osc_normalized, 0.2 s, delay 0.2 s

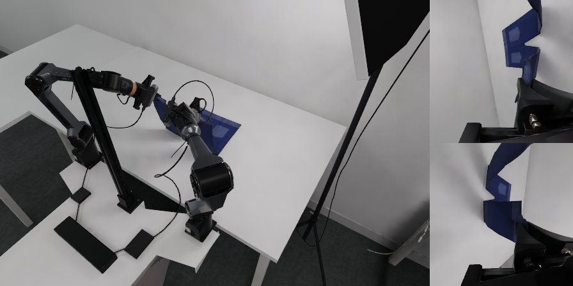R 240 -106 257, 68 28 -68, 68 10 73, 12. L 249 94 260, 72 -16 -67, -66 14 -74, 12. Camera -423 -622 1002, 58 37 -73, 55 -83 1

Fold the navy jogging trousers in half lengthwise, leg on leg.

[-0.135, 0.001, -0.128, -0.006, 0.043, 0.008, 1.00, -0.132, 0.003, -0.127, 0.014, 0.036, -0.012, 1.00]
